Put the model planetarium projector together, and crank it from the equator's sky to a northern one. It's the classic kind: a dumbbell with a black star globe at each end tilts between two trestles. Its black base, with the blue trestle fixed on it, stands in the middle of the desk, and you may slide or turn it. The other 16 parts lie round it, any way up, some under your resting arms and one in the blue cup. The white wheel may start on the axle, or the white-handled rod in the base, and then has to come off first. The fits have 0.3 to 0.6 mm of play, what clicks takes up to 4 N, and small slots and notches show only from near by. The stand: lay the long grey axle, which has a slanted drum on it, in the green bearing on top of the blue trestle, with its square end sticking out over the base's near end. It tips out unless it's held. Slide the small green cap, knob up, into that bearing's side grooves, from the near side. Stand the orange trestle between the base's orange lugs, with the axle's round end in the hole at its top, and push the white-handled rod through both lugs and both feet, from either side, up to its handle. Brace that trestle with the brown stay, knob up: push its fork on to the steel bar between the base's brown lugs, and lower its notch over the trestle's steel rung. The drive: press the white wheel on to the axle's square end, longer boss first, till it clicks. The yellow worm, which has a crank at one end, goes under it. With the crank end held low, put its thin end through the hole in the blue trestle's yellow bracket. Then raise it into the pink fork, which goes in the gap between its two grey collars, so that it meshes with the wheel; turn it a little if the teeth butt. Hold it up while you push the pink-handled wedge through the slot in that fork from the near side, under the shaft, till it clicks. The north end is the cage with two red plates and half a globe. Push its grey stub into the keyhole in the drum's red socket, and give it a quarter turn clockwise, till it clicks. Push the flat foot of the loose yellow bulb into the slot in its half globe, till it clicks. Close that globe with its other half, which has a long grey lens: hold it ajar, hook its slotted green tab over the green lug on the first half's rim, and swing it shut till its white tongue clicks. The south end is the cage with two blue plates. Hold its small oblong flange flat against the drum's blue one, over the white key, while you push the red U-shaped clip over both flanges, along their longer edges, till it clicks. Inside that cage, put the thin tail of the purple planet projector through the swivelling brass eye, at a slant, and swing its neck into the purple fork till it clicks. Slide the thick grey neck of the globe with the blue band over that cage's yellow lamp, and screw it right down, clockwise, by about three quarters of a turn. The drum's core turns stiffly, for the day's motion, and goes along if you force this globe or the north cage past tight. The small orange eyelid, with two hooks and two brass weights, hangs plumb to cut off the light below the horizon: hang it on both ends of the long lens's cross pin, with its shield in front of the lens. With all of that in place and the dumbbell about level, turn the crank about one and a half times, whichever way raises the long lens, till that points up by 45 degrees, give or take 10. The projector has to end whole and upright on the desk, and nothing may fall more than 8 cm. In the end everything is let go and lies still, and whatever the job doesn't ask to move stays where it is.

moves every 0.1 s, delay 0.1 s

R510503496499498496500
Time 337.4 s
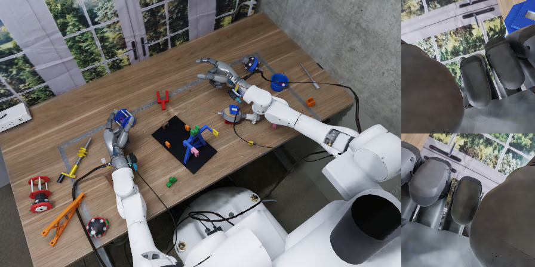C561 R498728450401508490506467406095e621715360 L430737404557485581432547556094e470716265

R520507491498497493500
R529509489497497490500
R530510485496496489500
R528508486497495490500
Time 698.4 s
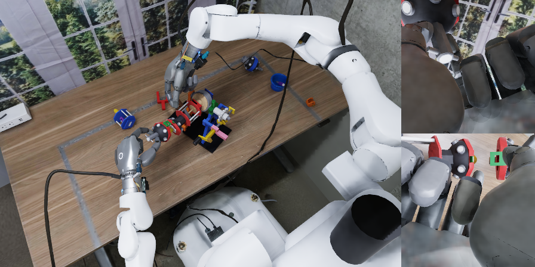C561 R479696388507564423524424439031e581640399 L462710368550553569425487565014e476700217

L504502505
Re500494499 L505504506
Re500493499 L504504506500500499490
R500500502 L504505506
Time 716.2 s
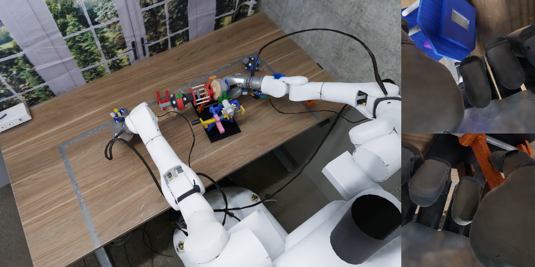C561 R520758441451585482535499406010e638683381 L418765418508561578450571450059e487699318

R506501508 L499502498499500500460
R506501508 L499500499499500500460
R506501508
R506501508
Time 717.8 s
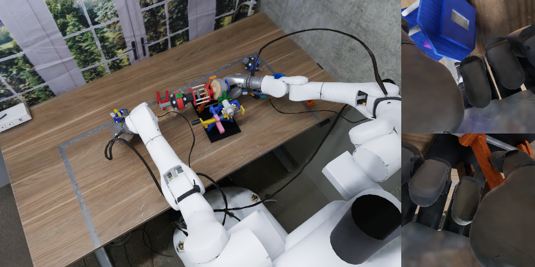C561 R520758441451585481535499406011e638683381 L418765418508562578450570449059e487699318

R501500501500501500514
hold
R499498501
R499498501
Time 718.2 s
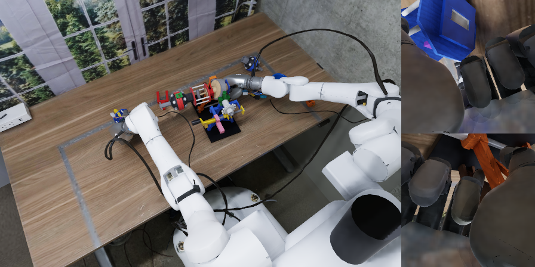C561 R520759442452586482534499406026e638683381 L418765418508562578450570449059e487699318

R499498501
R499498501
R499498501
R499498500
R499498500
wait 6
R506496503 L500493500
R512493504 L500486500
R517485508 L495477499502501501490
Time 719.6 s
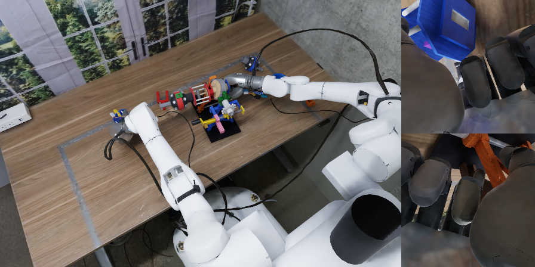C561 R522758442451586482534499406026e639682381 L418764417508563577450570449059e487700317

R519480510 L492471496502503502490
R506473513 L487477489503506505490
R492468514 L485484486503509506490
R485464513 L485492481502510507490
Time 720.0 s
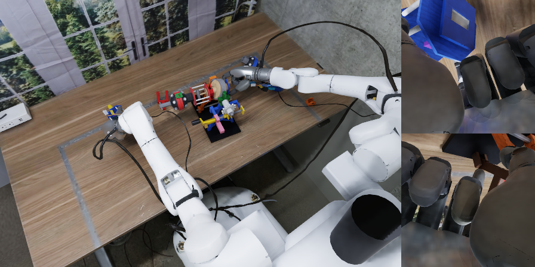C561 R527750447452586481534499406026e642677381 L413754414510560579445569454059e485703313

R490475510e497502501 L491495488502506505490
R488476508e496504501 L495496490502506505490
R486473507 L496494490503509506490
R483466510 L490493485503510508490
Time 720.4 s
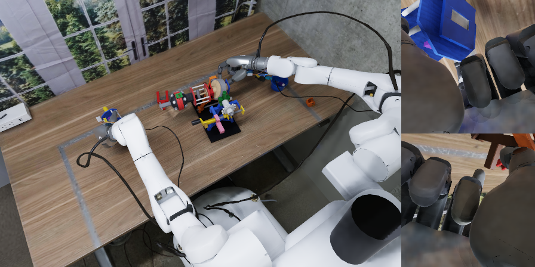C561 R522739451452586481534499406026e641677382 L409752409514559580435566462059e480709303

R487474507 L494496489502507505490
R487475505 L498496491501507505490
R485473505 L499493491503509506490
R480464506e488502506 L495492487503510507490
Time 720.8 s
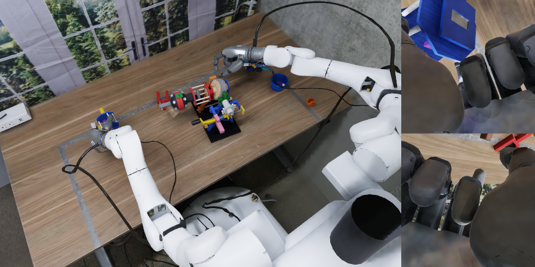C561 R517728454452586481534499406026e638675385 L405748403518557580425561474059e474712290

R486473505e491504504 L497497490501507505490
R487475504 L499495492502507505490
R486474503499500501500 L502492492503509505490
R480464503 L499492487503510507490
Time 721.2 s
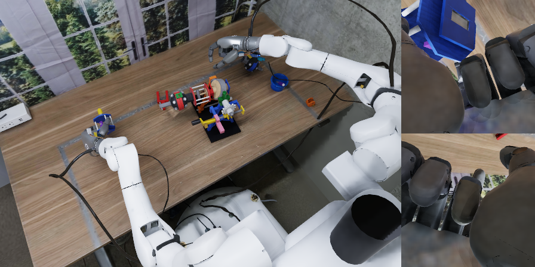C561 R512719455452586481534498406026e635675387 L404746400522556580419556483059e469713280

R486474503 L499495491502507505490
R486475500497500504510 L502495491501507504490
R484473499494501506510 L503491491502509505490
R481466500494501507505 L501488489503510507490
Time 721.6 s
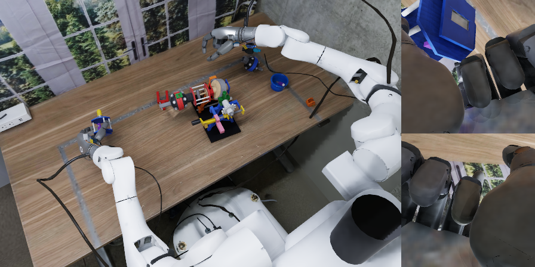C561 R506708455448583478534497406033e631674389 L403743396527555579414550494059e466712270

R488477501497501504500 L501494492502506505490
R487477498493501507510e490508501 L502491490503508506490
R482472494488502512510e488513500 L506484488504513509490
R480471492486503515514 L505479483504515511490
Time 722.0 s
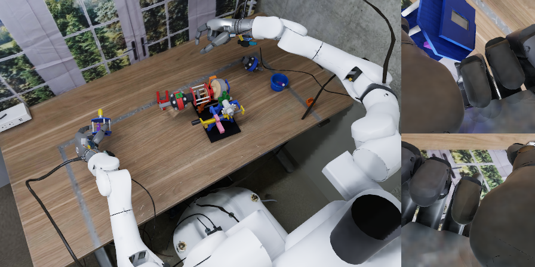C561 R498695454438572470533490406043e626676391 L405737392533554577409540510059e462709258

R484476494487503515510 L509479483504515511490
R485481491486502514513 L512478485504515511490
R486483489486502514510 L514477486504515511490
R487485488486503514514 L517475488505515511490
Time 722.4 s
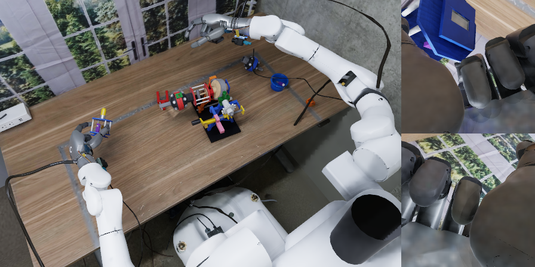C561 R492686451425553461533480408058e624681390 L409728387539555574408526530059e460704247

R488488486486503514511 L519474489505514510490
R489490484487502514514 L522474490504514510490
R489491483487501513511 L522473492504514510490
R493495488492501509505 L515481495503509507490
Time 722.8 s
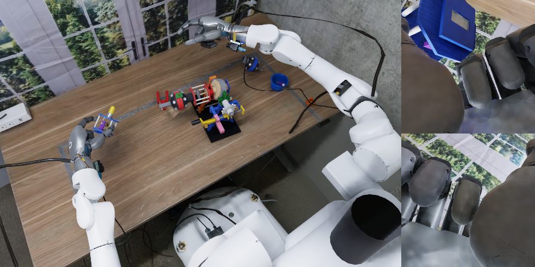C561 R487681445415529456535469412077e622689386 L417718383546557568414510550059e458699239

R494495487492501508510e494520488 L515482496502508506490
R492494485490502510510 L522478496503511507490
R492496485491501509505 L520477497503510507490e500497496
R494498484492501509500 L520479498503509507490e500498498
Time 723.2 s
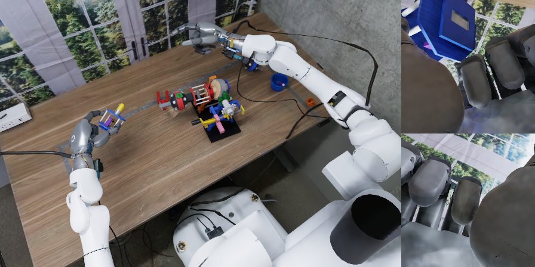C561 R483679440411512455538463415088e619697381 L425709381549559564421499561059e457696236

R493496481491502510500 L524476498504510507490
R492499478491501510500 L525475498504510507490
R491500473491501510500 L523477499503509506490
R490501468490502510500 L524478501502508506490
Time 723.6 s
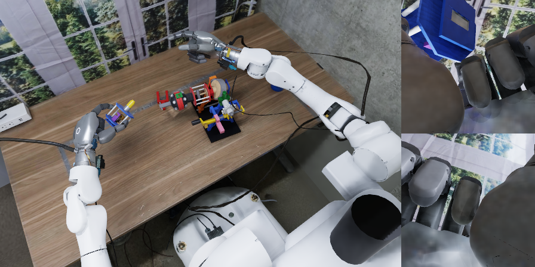C561 R480677432410495457541459419088e617704375 L434701380552561560430489571059e456694236

R490502466491501509500 L522479501502507506490
R491505465494500506500 L518483502502506504490
R492507464496500503500 L513488502502504502490
R492508462497500502500 L512490502501503502490
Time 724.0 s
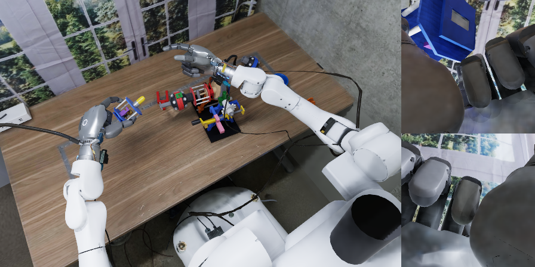C561 R476678418410480460544455422088e615712366 L442693381553563557438483576059e455692236

R494506473 L510493501
R495507473 L505497501
R495509470 Le502504502
R494512462e499513477
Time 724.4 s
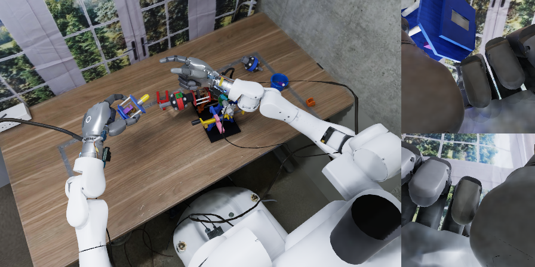C561 R474680408410479461544455423088e616716361 L444692381553563556439482577059e454692236

R496509473e499510482
R497510474 L499497500
R497512471 L499498500
R495515462
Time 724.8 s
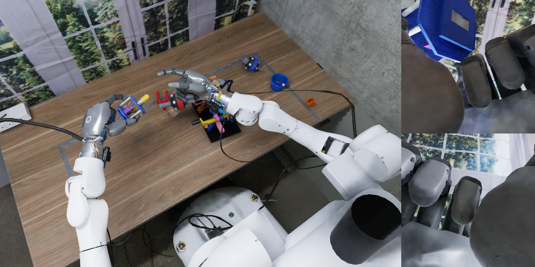C561 R472684397410479461544455423088e616719354 L444692381553563556440482578059e455693236

R497511473
R498510477
R500509480
R499511478
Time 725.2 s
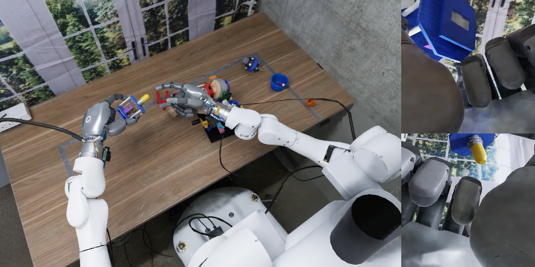C561 R471689387411479461545455423088e617721349 L444692381553563556440482577059e455693236

R499509482
R499506485
R500505489
R500505491
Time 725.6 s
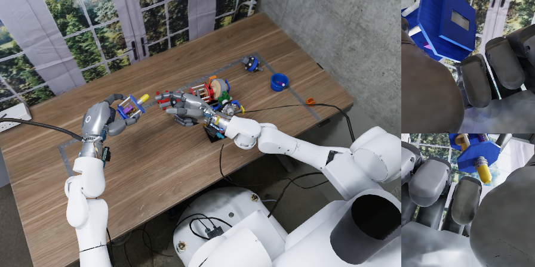C561 R471692381411479460545454423088e618722345 L444692381553563556439482577059e455693236

R500505492
R500505493
R501505493
R501505493
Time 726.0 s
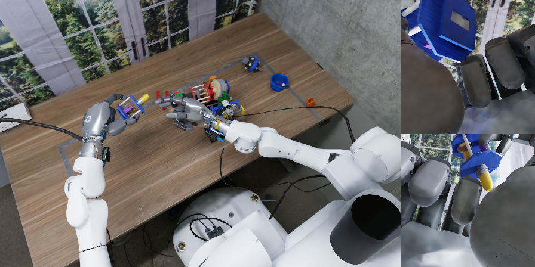C561 R471694378411479460545455423088e619723343 L444692381553563556439482577059e455693236

R500504495
R500502498
hold
hold
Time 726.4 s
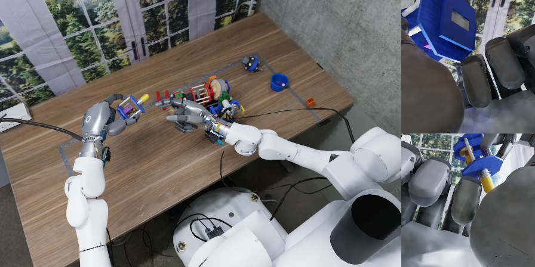C561 R471694376411479460545454423088e619723343 L444692381553563556439482577059e455693236

hold
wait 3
R490499505500501499500
R481498511499502497500
R474496514499504495500
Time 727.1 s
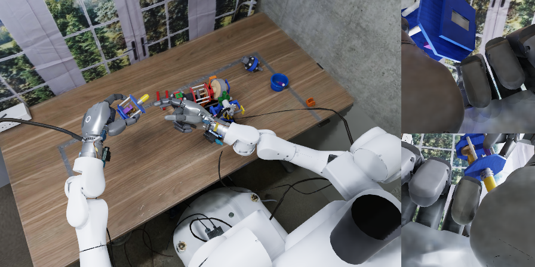C561 R469695378410480461544453423088e616723343 L444692381553563556439482577059e455693236

R474496513500505494500
R479496508500503495500
R483497506500503496500
R484497505500503496500
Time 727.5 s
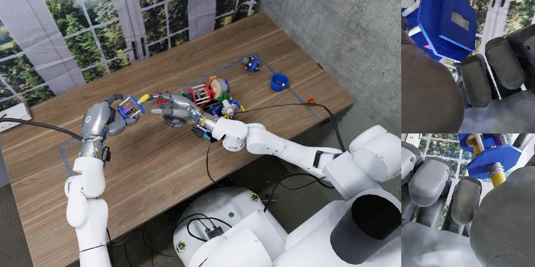C561 R459694383406487468534449421088e605723346 L444692381553563556439482577059e455693236

R488498502500502497500
R491498501
R491499501
R491499501
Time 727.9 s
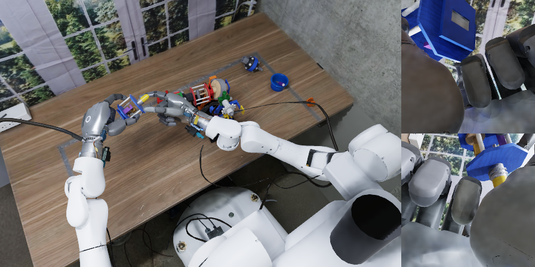C561 R455693383405489470532448421088e600723347 L444692381553563556439482578059e455693236

R492499500
R492499499
R492499499
R494499500
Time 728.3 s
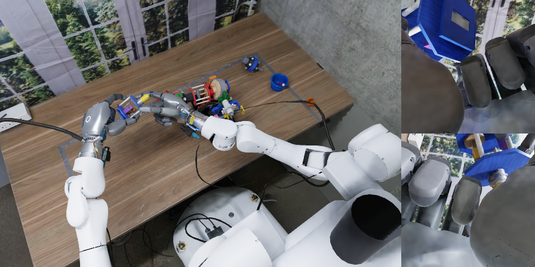C561 R452693383405489470532448421088e598723347 L444692381553563556439482578059e455693236

R497500500500500499460
R499499500500500500460
R499498500500500500460e498501496
R500499500500500500460
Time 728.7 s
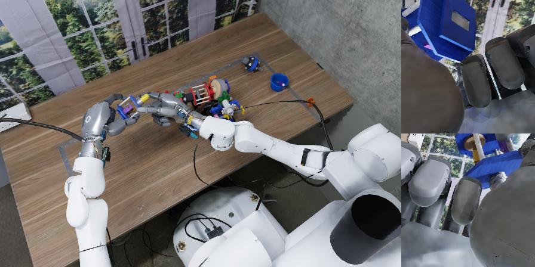C561 R451693383405489470531448421067e596723347 L444692381553563556439482577059e455693236

R500499501500500500460
R500500500
hold
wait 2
L501500500500500500519
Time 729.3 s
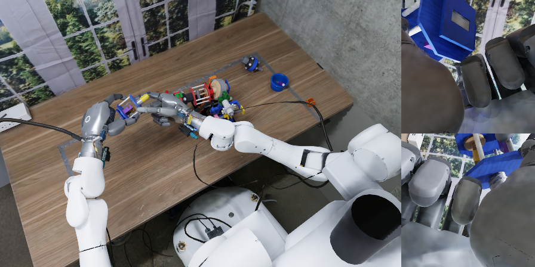C561 R451693383405489470531448421067e596723346 L444692381553563556439482577059e455693236

L501500500500500500519
L501500500500500500517
hold
hold
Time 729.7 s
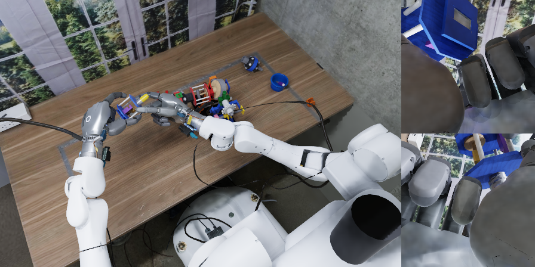C561 R451693383405489469532448421067e596723346 L444691381553563557440481578073e455693236

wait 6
L496496496
L492492492
L482488487
L474486484500499499500
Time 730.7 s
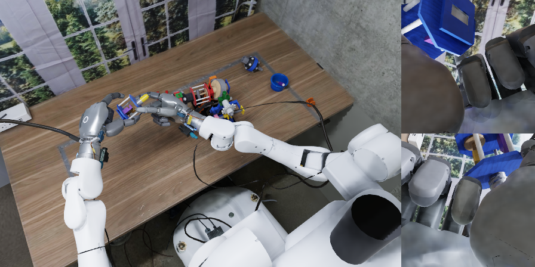C561 R451693383405489469531448421067e596723346 L442690379554563556440482578073e455692235

L466490485500498497500
L463496488499498497500
L461499490498497496500
L475497494499498498500
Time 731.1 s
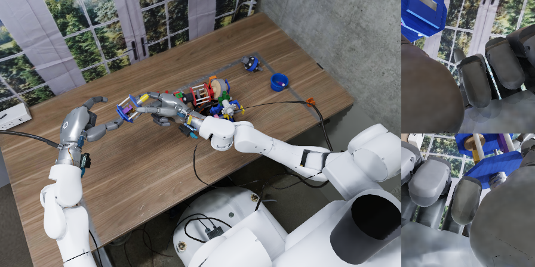C561 R451693383405489470531448421067e596723346 L430687374555561557437486577073e453690235

R504492503 L476503498499498497500e497504510
R508485505 L471509500499498495500e496505515
R510479506 L464512500498497493500
R507486505 L477507500499498496500
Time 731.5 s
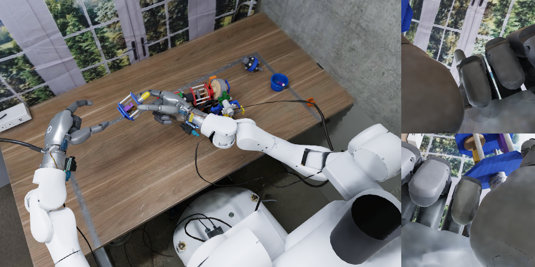C561 R453689384405489470531447421067e597723347 L417690373558558557434493575073e452691240

R513483507 L480510504498498496500
R520479511 L478517507497499494500
R525472515 L473522509496498492500
R517481511 L481513507498499495500
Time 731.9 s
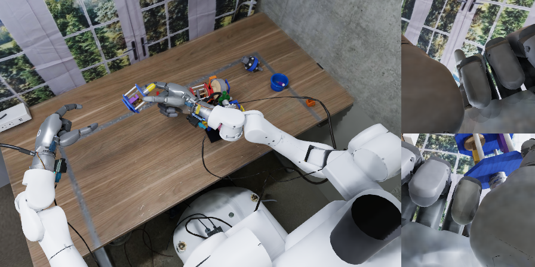C561 R458682387405489469532447421067e599722349 L409695374560557557432499573073e450691245

R519484512 L488515511497500495490
R524484513 L491522516496500494490
R529479517 L491529519494500493500
R520485512e506500499 L494519513496500495500
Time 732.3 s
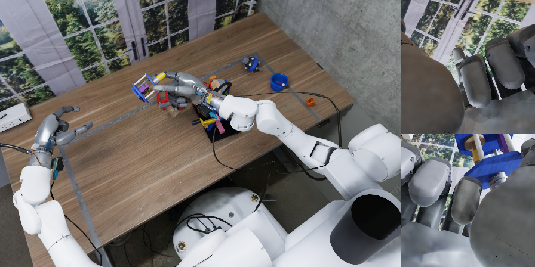C561 R468674392405489469532448421067e603721351 L404706380565554553432511572065e448692255

R521489513500501501490e507502495 L500517515497500497493
R527490514499502501490 L506522519496500497492
R532487519499503502490 L510528523494501496500
R522491513 L507518516496501497500
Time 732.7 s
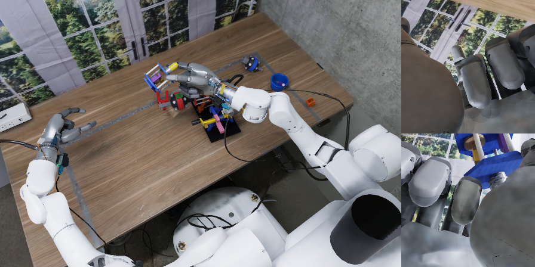C561 R478670397405487471531447421067e606722350 L405715387567554550432518571058e448693262

R523495513498502502490 L509515516497501498493
R528497514496503503490 L512519518496501499493
R534497519496505504490 L517524522495502498500
R523498513497503503490 L512516515497502498500
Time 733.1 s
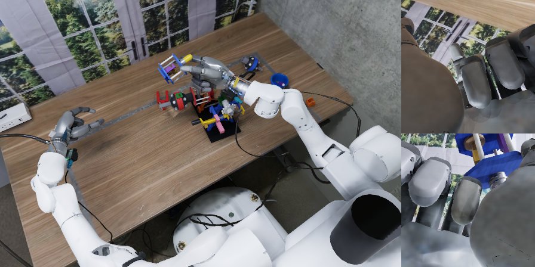C561 R487668402405483475530445422067e611722348 L409721392569555547434523571050e448695267

R523501513497504503490 L513514515497501499493
R528504515496505504490 L516518518496501500493
R533507518495506505490 L522521521495502500500
R522505512496504504490 L515514515497502500500
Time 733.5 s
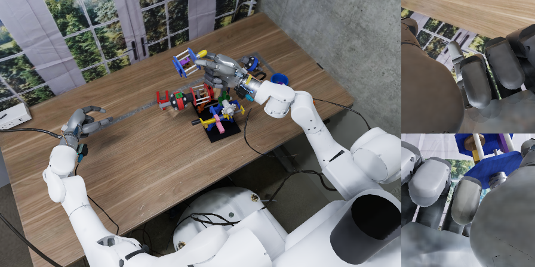C561 R497669408404477482528443423067e617724341 L415729399570557542435528571043e449696272

R521508511496503504490 L515513515497502500495e506505514
R526511512496504505490 L517517518496501501495
R531517518495506504490 L523518521496502500500
R521513512496504502490 L515511514
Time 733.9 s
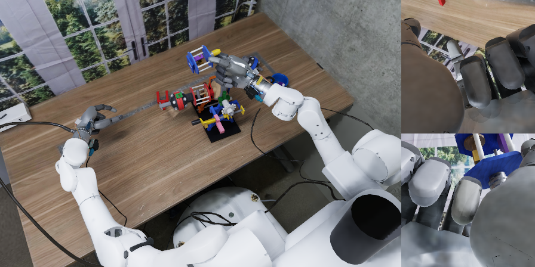C561 R507672413405470489528441425067e622724333 L422736406571560538436531570038e452698278

R520514511497503502490 L515512515498501501500
R524516512497503504490 L517517518496501502500
R528523517496504503490e509499476 L525520521495502502500
R519518512497503502490 L517512515497501501500
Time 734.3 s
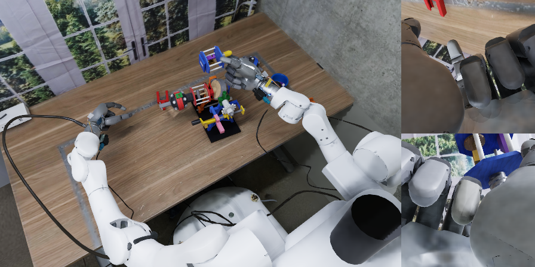C561 R516678417406465494527438426067e626724325 L429742412570563534437533570038e454699283

R519518511498502501490 L516511514498501501500
R521521511498502502490 L518516518497501503500
R526527515497503501490 L525519521496502503500
R517519510 L518512515497502502500
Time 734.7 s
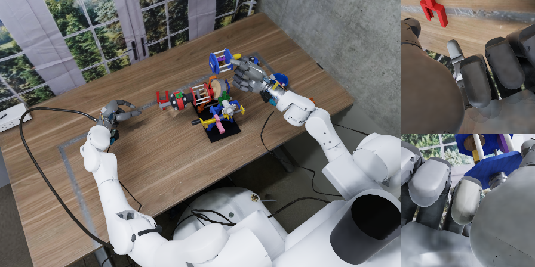C561 R524686422407463498527437427067e629723319 L436748419568566530436534569038e456699289

R517519510 L516511515497501502500
R519522510 L517515518497501503500
R524530514499501500490 L525518522496502503500
R517521510 L517512515497501502500
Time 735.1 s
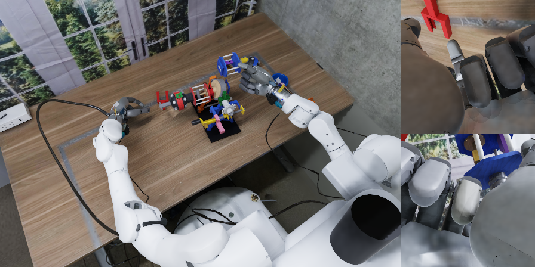C561 R533695427408462500527436428067e632722316 L445756426566571525436535569038e460699296

R515521509 L514509514498501502500
R517525509 L513512515498500503500
R521532512 L519513518497501503500
R515522508 L514509512498501502500
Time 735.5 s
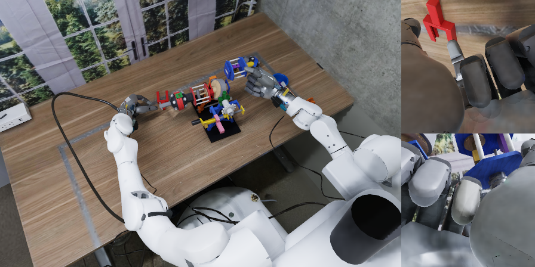C561 R539703430408462500527436428067e633721315 L450760431564573523435535568038e463698302

R514522508 L509505509
R516526508 L507506507499500502500
R518531510 L510506508
R513522508 L508503507
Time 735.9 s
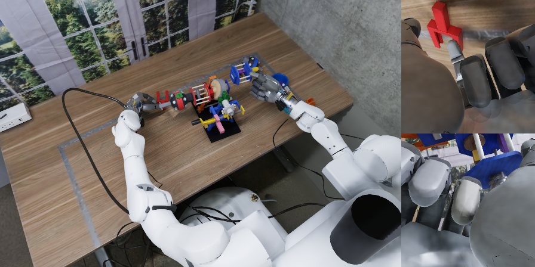C561 R545713433408462500527436428067e634721315 L454762435562575522435535568038e466697306

R508518506 L502502503
R505516504
R503516503
R502513502
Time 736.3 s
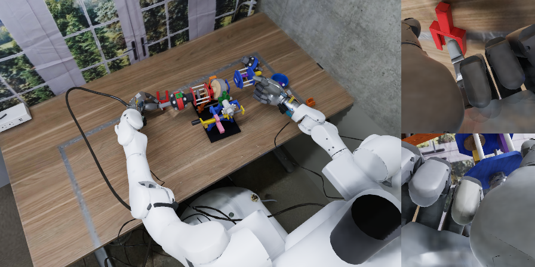C561 R549722435407462501526435428067e634721316 L456763436562575521435535568038e467697308

R501509502
R498506500
R494504498
R492503497
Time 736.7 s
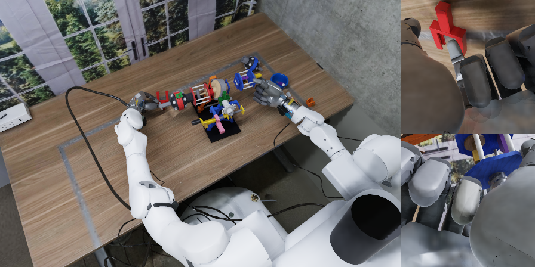C561 R549725435407462501526435428067e633722317 L456763436562575521435535568038e467697308

R492503497
R493503498
R496502499
R498500500
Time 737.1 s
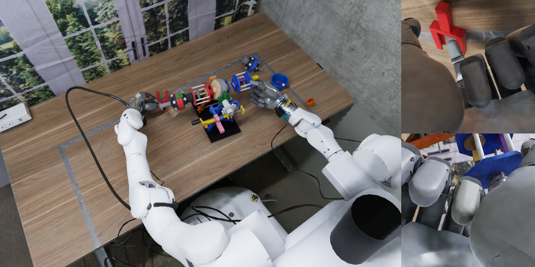C561 R546726434407462500526435428067e632722317 L456763436562575521435534568038e467697308

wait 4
L501501500501497503500
L501502500502494505500
L505505500504490507506
L505508500505488510506
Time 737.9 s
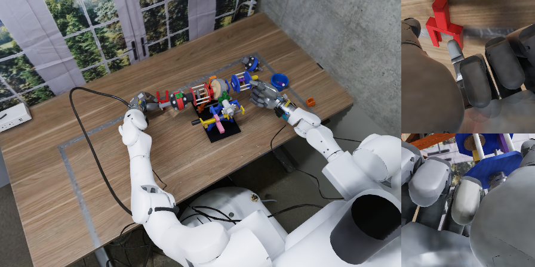C561 R546726434407462500526436428067e632722317 L455763437556578527429529564039e468701304

L509510499505488510500
L511511500505487509500
L511512500505487509500
L511512500505488509500
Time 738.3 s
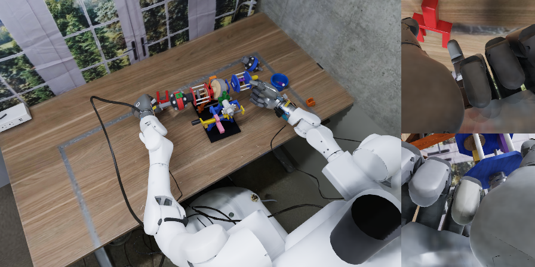C561 R546726434407462500526436428067e632722317 L455766438536583543414511550041e475709299

L509513501503491507500
L512515501501495503500
L509515500500497502500
L502512499
